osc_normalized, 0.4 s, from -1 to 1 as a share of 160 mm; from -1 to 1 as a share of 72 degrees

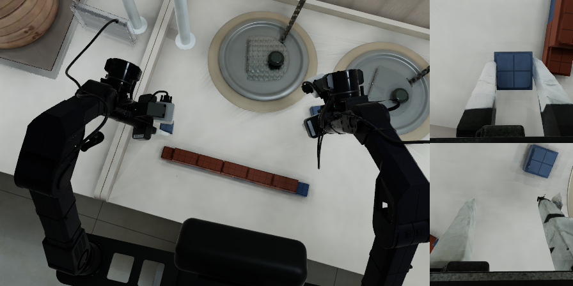R 423 -166 87, 24 15 -96, 56 -83 1, 53. L 341 196 67, 6 -61 -79, -100 -8 -1, 31. Camera 121 28 967, 22 4 -97, 20 -98 0

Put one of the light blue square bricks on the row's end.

[0.211, -0.059, -0.121, 0.013, -0.008, -0.165, -0.07, -0.276, -0.047, -0.120, -0.023, 0.004, -0.100, 0.62]
